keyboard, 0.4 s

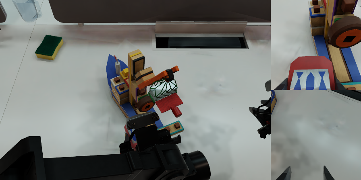R 308 530 317, -38 65 66, 86 -1 50, 39. L 7 600 279, -30 50 81, 94 1 34, 53. Camera 719, 0 82 57, 100 0 0

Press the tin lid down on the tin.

L> a1 f2 s1 k1 q2 x41
